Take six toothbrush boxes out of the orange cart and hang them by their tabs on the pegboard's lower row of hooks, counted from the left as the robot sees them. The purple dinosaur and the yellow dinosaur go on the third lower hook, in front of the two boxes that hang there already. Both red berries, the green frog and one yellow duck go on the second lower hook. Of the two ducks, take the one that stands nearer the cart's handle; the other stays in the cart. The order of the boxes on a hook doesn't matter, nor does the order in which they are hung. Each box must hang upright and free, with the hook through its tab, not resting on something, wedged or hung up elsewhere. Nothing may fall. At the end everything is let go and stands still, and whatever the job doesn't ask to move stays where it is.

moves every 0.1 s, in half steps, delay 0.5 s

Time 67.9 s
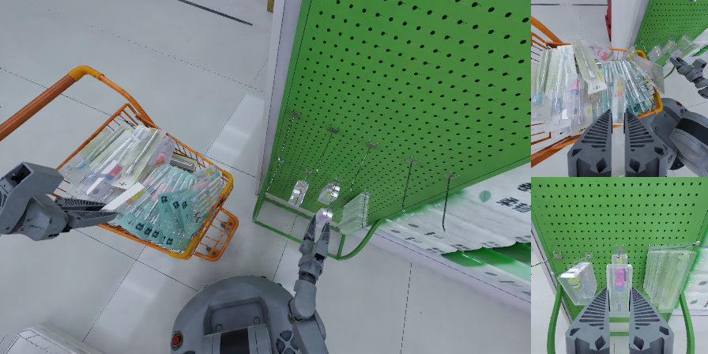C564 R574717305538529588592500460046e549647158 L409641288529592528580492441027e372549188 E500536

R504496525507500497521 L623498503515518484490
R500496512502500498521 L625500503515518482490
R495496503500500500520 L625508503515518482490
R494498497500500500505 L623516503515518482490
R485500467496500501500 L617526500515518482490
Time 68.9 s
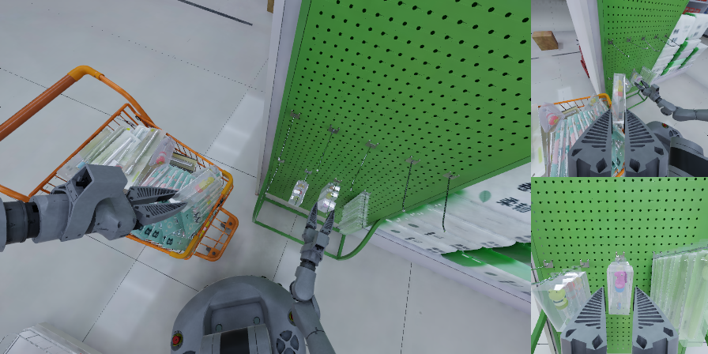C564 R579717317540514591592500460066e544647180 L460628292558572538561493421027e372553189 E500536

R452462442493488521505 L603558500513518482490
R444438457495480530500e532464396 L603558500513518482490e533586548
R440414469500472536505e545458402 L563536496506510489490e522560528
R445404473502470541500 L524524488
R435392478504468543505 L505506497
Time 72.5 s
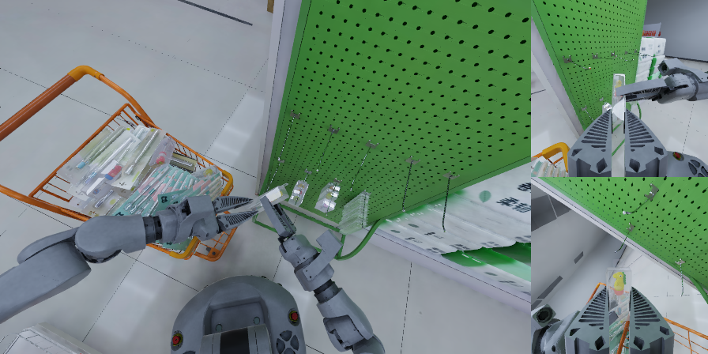C564 R511644299450509586549585520047e570641143 L501648295581547535539500408027e379577205 E500536

R494504497 L505500491
R494504497 L505500491
R494504497 L505500491
R494504497 L505500493
R494504497 L505500493
R494504497 L505500493
R494504497 L505500493
R494504497 L505500493
R494504497 L505500493
R494504497 L505500493500502500530
R494504497 L505500493500502500530
R494504497 L503500494500502500525
R494504497 L498502502500500500505
R496504499 L497502504
L497504504
L497504504
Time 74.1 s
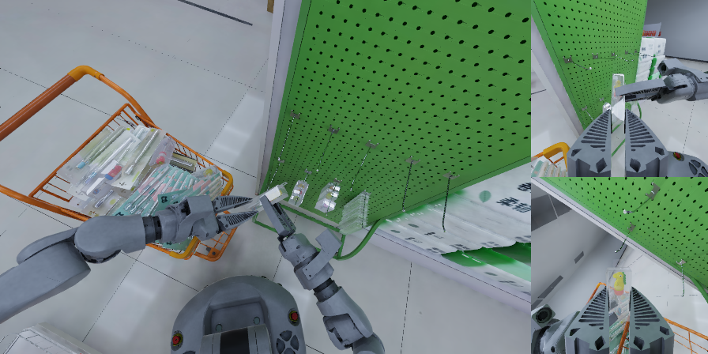C564 R511644300449509586549585520047e570641143 L502647294582547534539500408040e379577205 E500536

L486496498
L477490492
R520486515499504496490 L462476486500498502500
R540472530497506491490 L450464484499496504500
R559486525496512483490 L443456499500486516496
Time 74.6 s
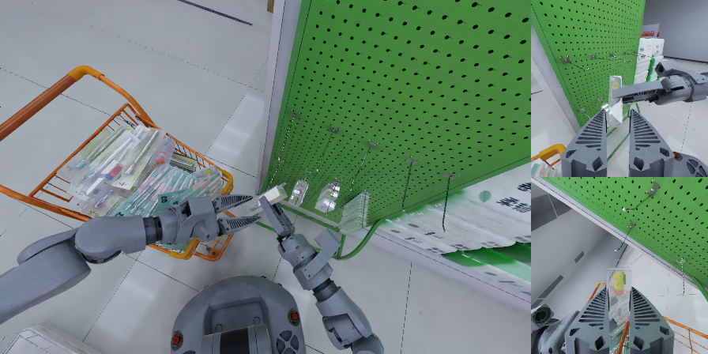C564 R510645299449509586549585520047e570641144 L502647294582546534538500408054e379577205 E500536

R563514510494518475490 L445452514498478526500
R573562483492526462490 L452446525499472534490
R582594466489532452490 L455446530498468540493
R576612453485534453490 L464450527500472538492
R580608454487536453490e456480443 L468454523500476536494e535458552
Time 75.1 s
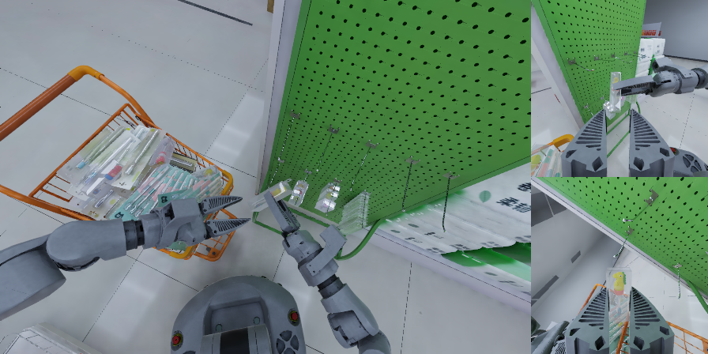C564 R515643302452513587554583517047e571641145 L494642291579549536541500409054e375572200 E500536

R580606454487536453490e450486458 L468462521499478532492e542460555
R578608455487534455490 L468474521499480530495
R579606462489532456490 L466474525501478531494
R580604466489534456490 L464474525501476531500
R581600474488532458490 L460476526501476533500
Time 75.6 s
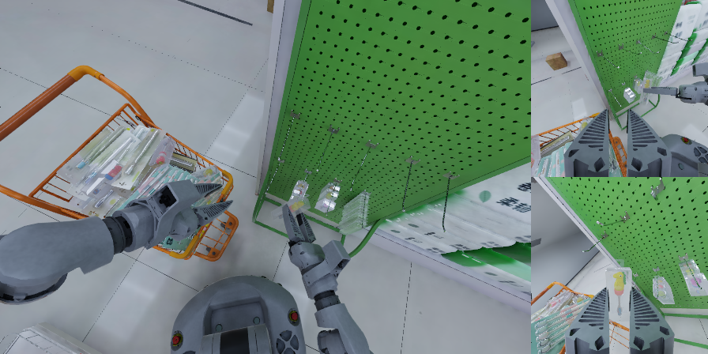C564 R533663296484534593583555494047e569637135 L481630298549570552562513423040e377557202 E500536

R580596480490532460490e416520536 L455476528501474535500e588400534
R567578498493524469490e417518542 L451480527500472536500e608384523
R551566512495518483490 L450466537505470535500
R542540531499512492490 L446476536504470539500
R532524541501506496490e467514545 L442482534506468541500e693408495
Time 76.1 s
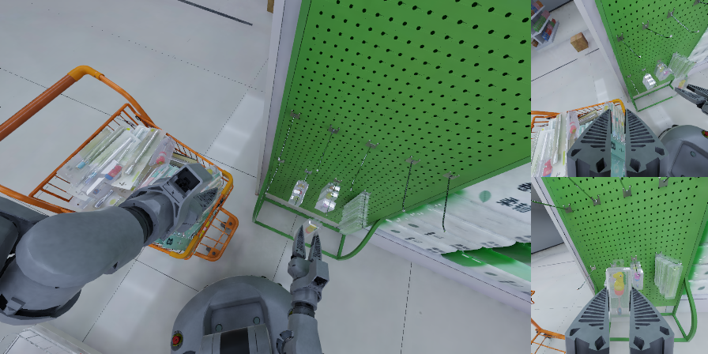C564 R553691285528541587592514464047e557637132 L472626302516580557572530437030e391544214 E500536

R525510534e467506529 L448492535506472539500
R511508518 L452506535505474535500
R509504507 L455536528500482524500
R510500503 L468548525502494512500
R510498502 L467568517e532534517
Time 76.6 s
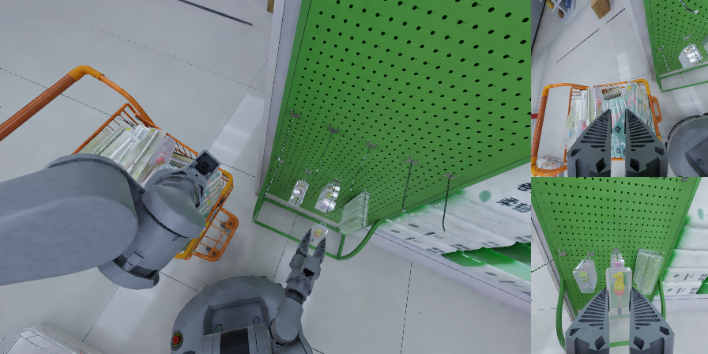C564 R566708287548538579587493451047e544642142 L455628306473581552573553456030e420522221 E500536

R510498502e486498502 L467574517e528532514
R510498502e486498502 L490536515
L499512504
hold
hold
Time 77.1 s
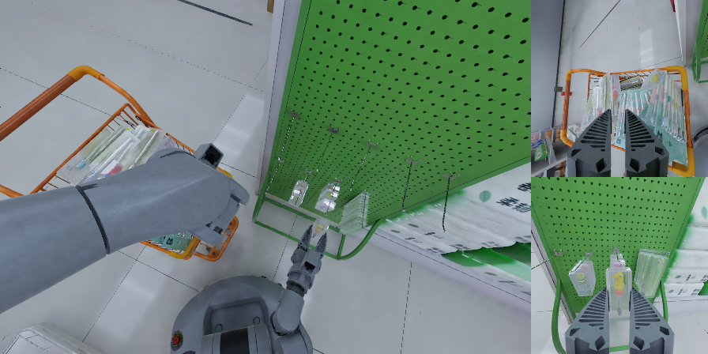C564 R567710291548538579587493450047e540642146 L441636313447571546566569469030e448523224 E500536

hold
hold
hold
hold
hold
R500504502 L490514511499500504490
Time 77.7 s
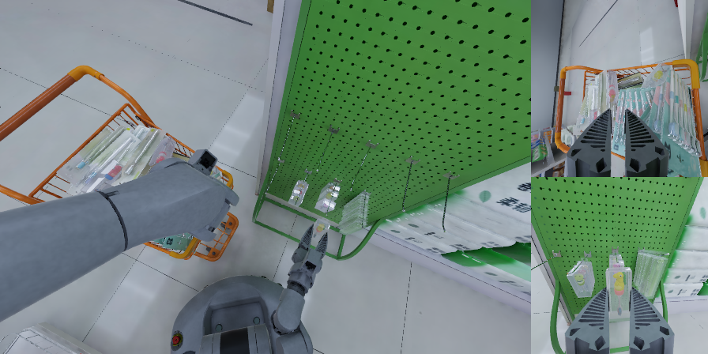C564 R568709291549537579586493450047e539642146 L438642315447571547566569469030e451526225 E500536

R499506504 L479528519501500506490
R501504508 L471536518499502506489
R502500512 L473536518499502504494e527526506
R503500517 L475534518e530524505
R505498519 L486526522
R505498519 L483524518
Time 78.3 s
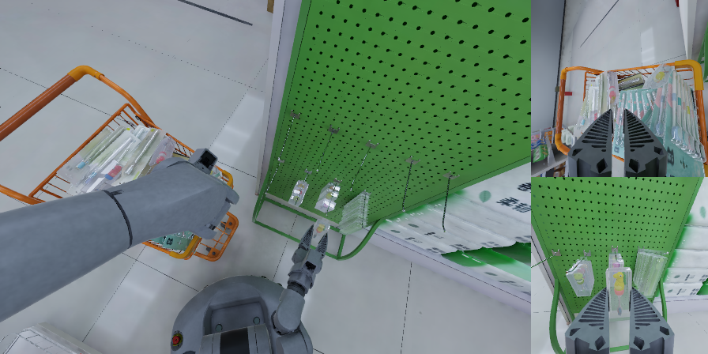C564 R568710291549538578586493450047e539642146 L437644317446570547565570470023e452528226 E500536

R505500519 L484522512
R505502517 L491514507500500500485
R505502517 L495506503500500500485
R504506515 L496502501
R504508513 L496502499
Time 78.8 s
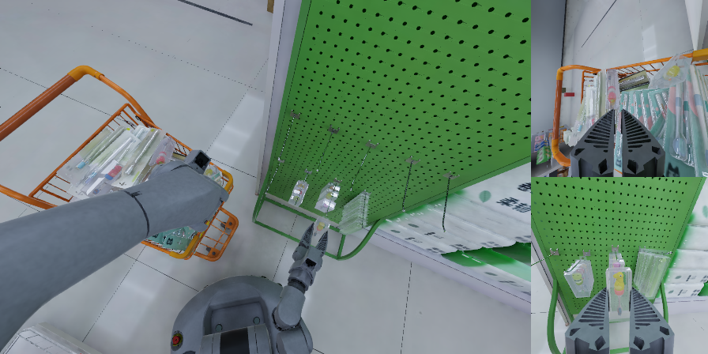C564 R569711293549537579586492450047e539643148 L431652321445569548562572469014e455534228 E500536

R506508515
R505510519 Le508502499
R502506514 Le510502500
R499502508
R499500504
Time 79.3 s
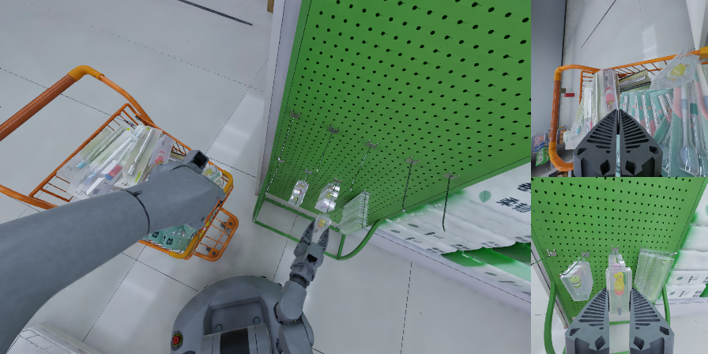C564 R571712296549537579586492450047e539644151 L429654323445568548562572469002e455536229 E500536

hold
hold
hold
hold
hold
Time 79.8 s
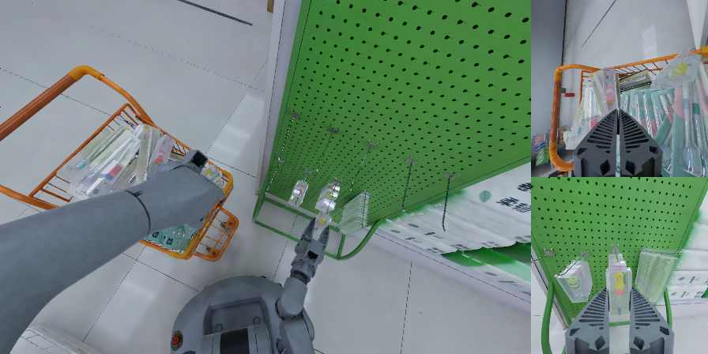C564 R572713299549537579586492450047e539645154 L429654323445568548562572469001e455536229 E500536

R500504512507488505490 L518488503
R503508523512478512490 L534474505
R507508521516482502490 L541462508
R509506522519492493490 L535458507
R510506526520498491490 L528436500
R510502530522500491490 L525416494
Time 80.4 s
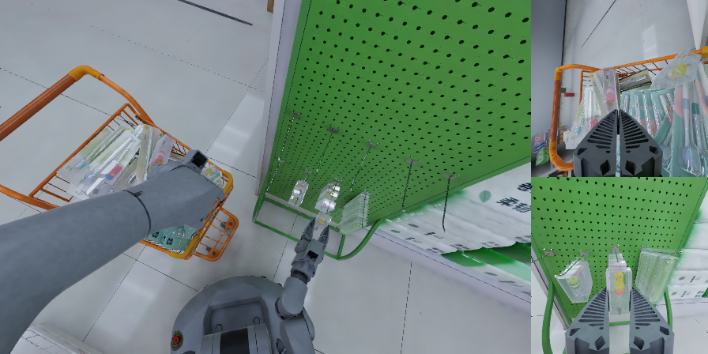C564 R572713300548537580587494451047e540645154 L429654323445568548562572469001e456536229 E500536

R510500528522500491490 L524406487501506506499e496444473
R508500526520500491490 L525410480501514508499e493438467
R505500519513500494520 L531428472500532516499
R502500514507500497520 L545440470498548524499
R499498508502500498517 L560458465495564530499
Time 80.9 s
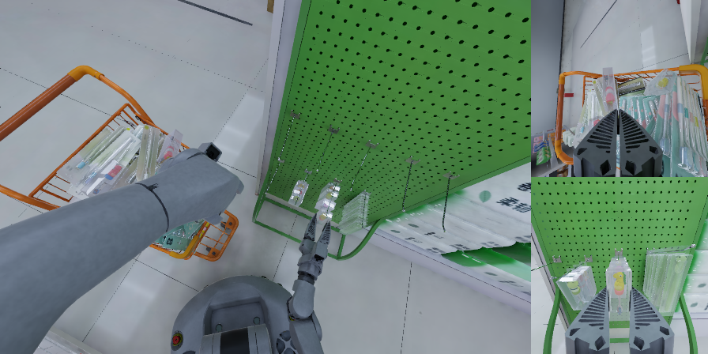C564 R575716305540524588591501459047e544647160 L439644322446569547563571468001e461532225 E500536

R497496504 L567468462495574532499
R491496482496500501500 L567478458495574532499
R483492465491500503500 L565482459495572532499
R477496440487498504500 L560488467495568530499
R466496428485496504500 L551492471495562530499
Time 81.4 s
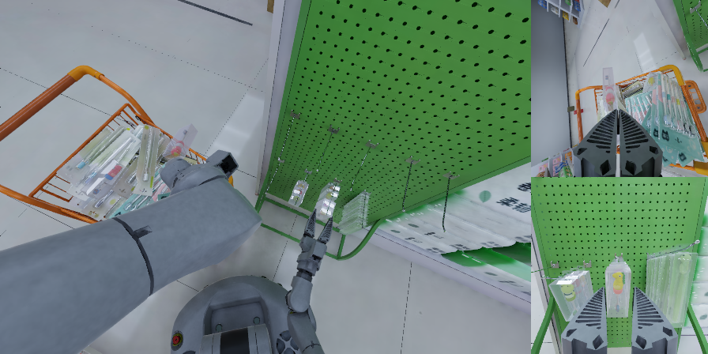C564 R577716309541512590591501459064e541648174 L450627315452564561542577452001e459516216 E500536

R462484432483488506506 L546498477496558526499e455484493
R461474439483480506506 L543500480496554524499e455486493
R455452453485462504506 L537506481497550522499
R447438464485448504500 L534506487499548522499
R447416466486434502505 L540508488497548520499
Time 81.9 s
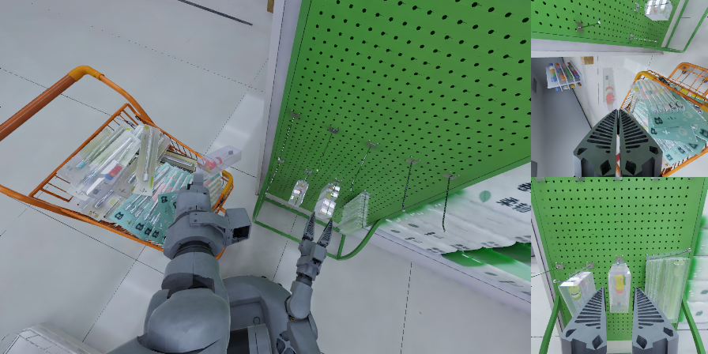C564 R573713304540517590591501459065e544646161 L468623306483558580482578440001e452504206 E500536

R436404466486426502500 L542508490497550522499
R425398464486424502506e650436484 L544512490497552522499
R414400465486422502505e636444521 L546514493496554524499e503496492
R412408468486428502500 L549516497496560526499e506502501
R413414473488436502500 L549518499496562526499
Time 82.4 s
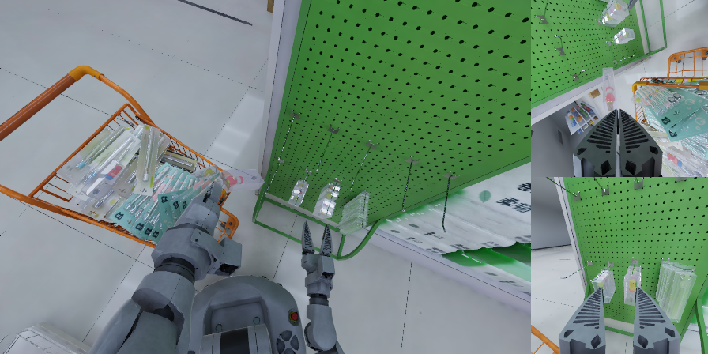C564 R563702294516528595599503483073e557640137 L478624302507559580443569455001e445501203 E500536

R412416479488440500500 L551524498496566528499
R413412485490444500500 L553526498495570530499
R413412489492446501500 L553528498495570530499
R416412493492448501500 L551530498495570530499e513540547
R455446503498470500500 L530520501497540518499e497526534
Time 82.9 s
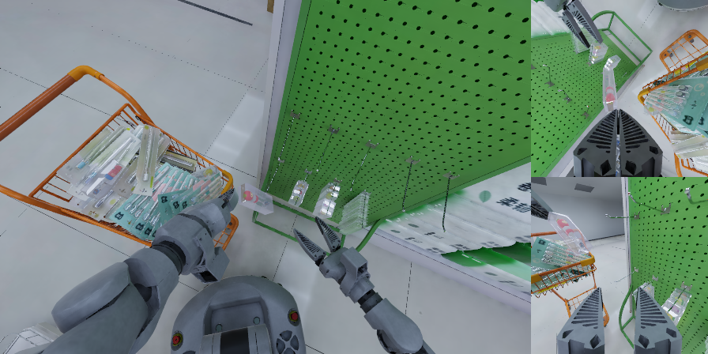C564 R543672287449538577585510551079e595626139 L490630299533568566414550493001e447499201 E500536

R491486507500492498500e503498531 L511506506498510502499
R500506500 L504500503
R500508500 L504496503
R500508498 L502496502
R500510498 L502496502
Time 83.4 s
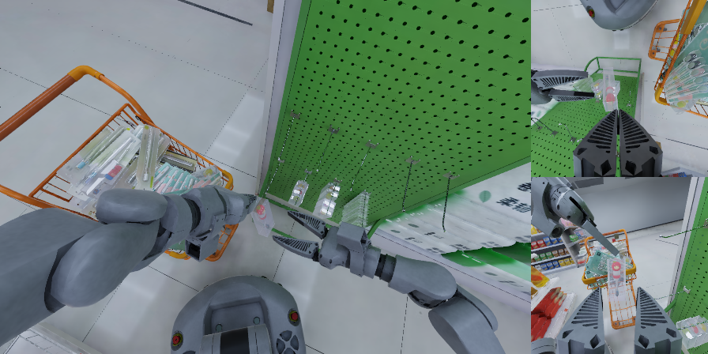C564 R522650283419541542552518583079e611619166 L502637297545581538414527544001e454505207 E500536

R500508498 L502498502
R500504498
hold
hold
hold
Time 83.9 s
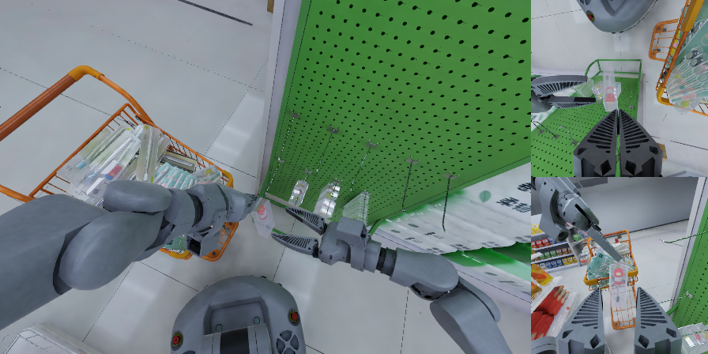C564 R521648284418541540551518584079e611618170 L503637298546581536415527546001e453506209 E500536

R485508508498500498496
R470516514494500497500
R459510518496498499493
R462506523498500500495
R464506523498500500492
R464508523500500502494
R477502521502500502460
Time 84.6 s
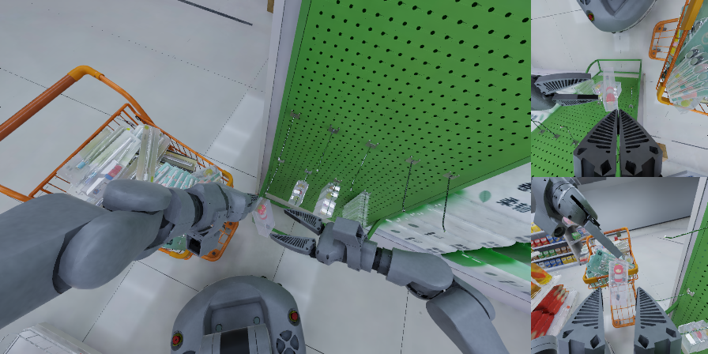C564 R519651284419543540551519584076e611619171 L503637298546581536416527546001e453506209 E500536

R485494516502500502460
R491492509502500500460
R495492507502500500460 L505500497
R497492504502500502460 L503500494
R497492504 L503502494
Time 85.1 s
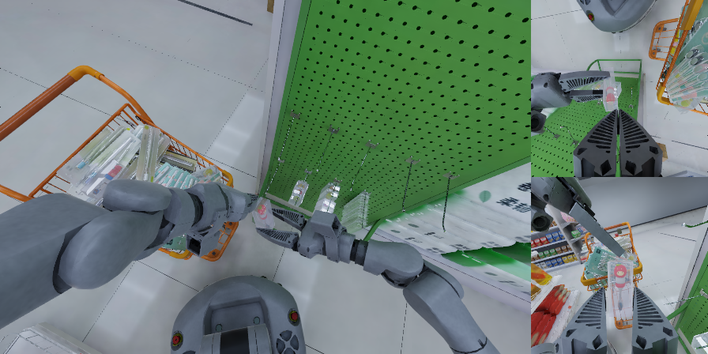C564 R510656287419545538551522583056e610620179 L503637298546581536416527546001e453506209 E500536

R497492504 L505502495
R497492504 L503502494
R498492502 L503502494
R498492502 L503502494
R498492502 L503502494
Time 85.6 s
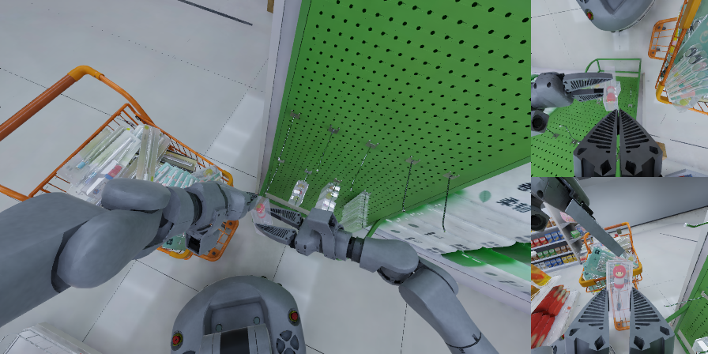C564 R508657289419545538551522583049e609621180 L502637299546581537415527546001e453506209 E500536

R498494502 L503502494
R498494502 L503502494
R498494502 L503502494
R498496502 L503502494
R498496502 L503502494
R498496500 L503504494
R498496500 L503504492
R498496500 L503504492
L503504492
L503504492
L503504492
L503504492
L503504492
L503504492500500500529
L503504492500500500529
L501502496500500500519
R502504498
R502504498
R502504498
hold
L494490497
L487480492
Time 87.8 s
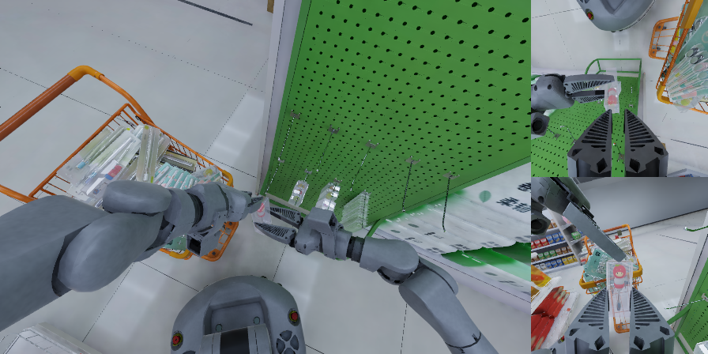C564 R508655289418543538550521584049e609621180 L503637298546581537416527546027e453506208 E500536

R520522499500506498490 L474460484
R541542496501510496490 L465446480
R547560495501520496490 L450434486e446462459
R545568497501530494490 L435428490e433464459
R533572493499542492490 L426424497
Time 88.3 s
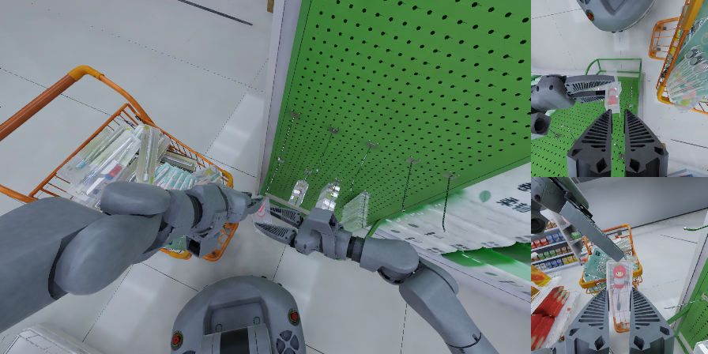C564 R508655289418544538550521584049e609621179 L503636297546581537416527546028e452505207 E500536

R527572494501550492490 L423422498
R522572489501552492490 L443440503
R516568488499554494490 L463458506e448492482
R519562497501556492490 L481480505e450500494
R520564499503558492490 L491490507
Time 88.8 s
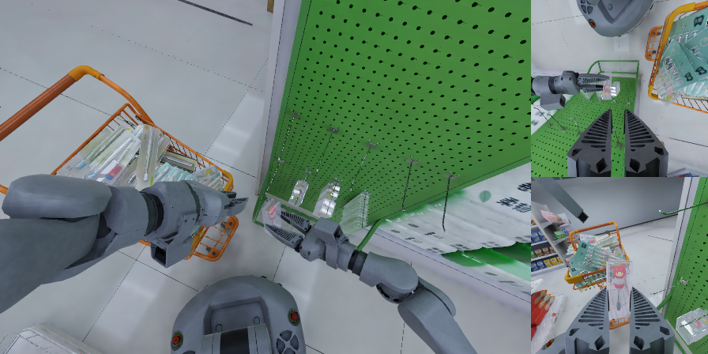C564 R518666290429546553566518573048e606624167 L491622292546581536416527546028e442498199 E500536

R519560505505558493490e376546451 L493498505
R523562508505558493490e365542469 L493500505
R527576510503564492490 L493500503e475506504
R531590511503572490490 L493500503e469506505
R524586516505562493490 L495500503
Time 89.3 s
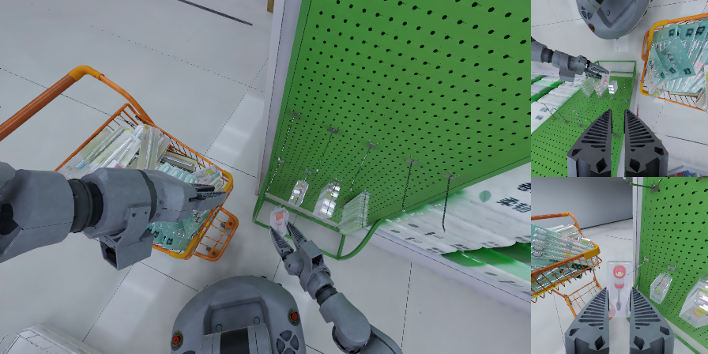C564 R525685289467550580594509533048e589633147 L482612292547581537416528546028e433494192 E500536

R515578521505550495490e346508557
R512554528503530496490e383500553
R505540531500516502490
R510524540502508500490 Le473506504
R513520547 Le471508504
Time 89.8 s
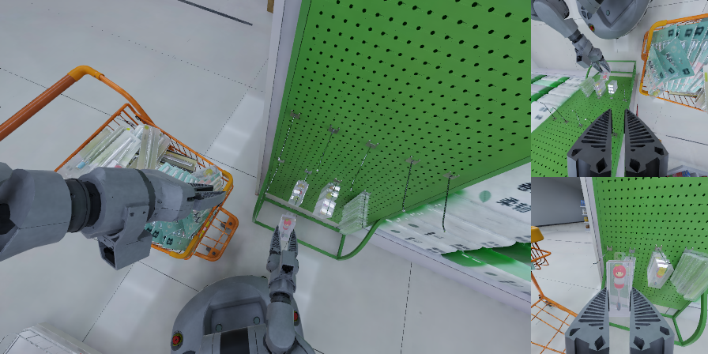C564 R534706290521548585597498477048e555642143 L481612292546581537416527546028e429495193 E500536

R507508531
R502498514e489498506
R497498504e490496498
R496500499
hold
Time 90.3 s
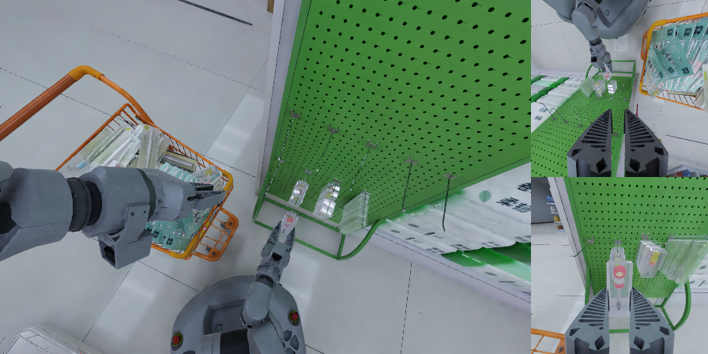C564 R538719297539546579590496458048e534644155 L481612292546581537416527546028e427495193 E500536

hold
hold
hold
hold
R496502501
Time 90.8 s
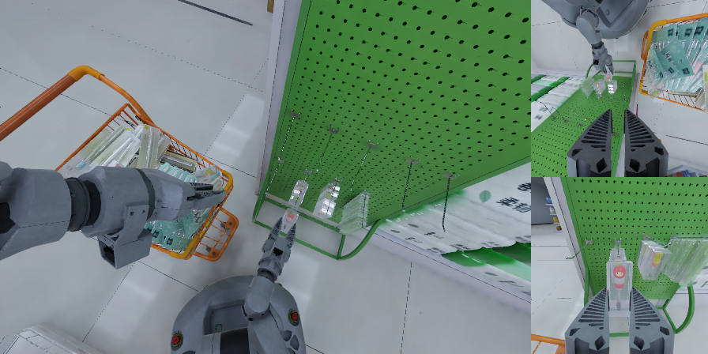C564 R539719300539546580590497457048e532644158 L481612292546581537416527546028e426496193 E500536

R495504503
R497504510
R496502512
R500500512
R504500515
R508502515
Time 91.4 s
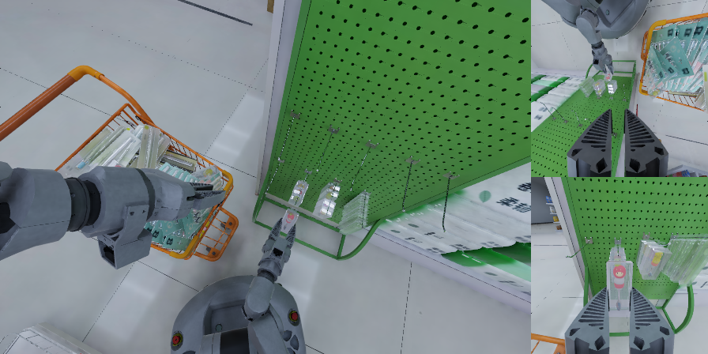C564 R539720300540546579590496457048e532644158 L481612292546581537416527546028e425496193 E500536

R512502516
R512504514
R512504514
R512506514
R512508514
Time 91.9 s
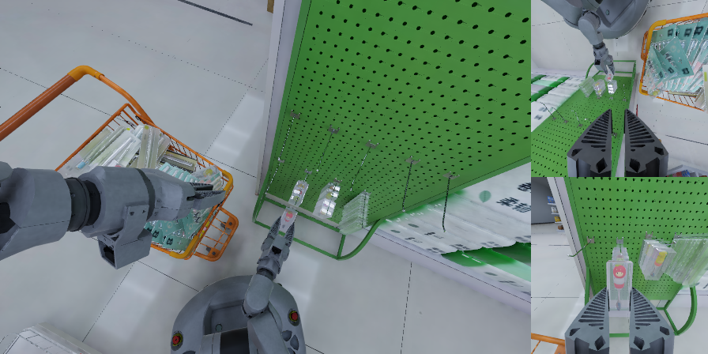C564 R538721302539546580591496458048e532644160 L481612292546581537416527546028e425496193 E500536

R514508516
R515506521
R514502514
R511498508
R507498505
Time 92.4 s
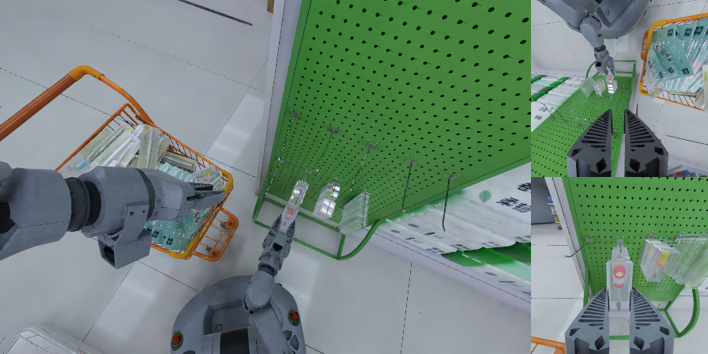C564 R539722304539546580591496458048e532645163 L481612292546581537416527546028e425496193 E500536

R507500505
R507500505
R508500503
R504500501
hold
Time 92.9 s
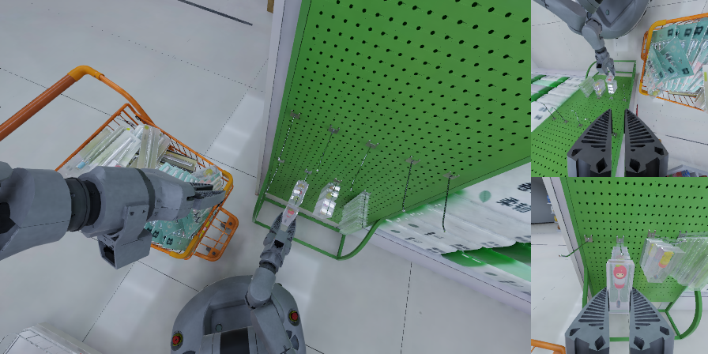C564 R540723307539546580591496458048e532645166 L481612292546581537416527546028e425496193 E500536

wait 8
R500500502
R501500504
R503504509
R504510513
R503506509
R501502504
hold
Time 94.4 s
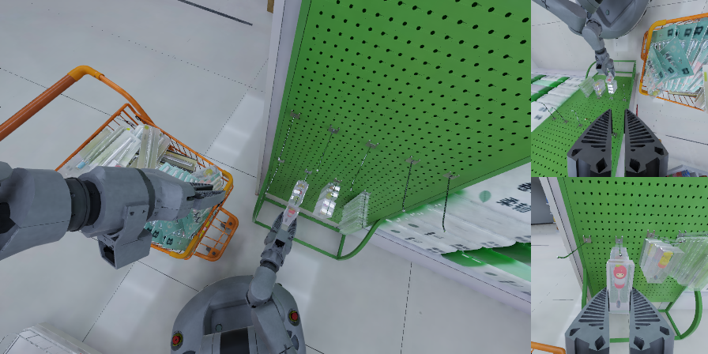C564 R541723307539546580590497457048e532645166 L481612292546581537416527546028e425496193 E500536

hold
hold
hold
R503506507500498500490
R508510515500496500490
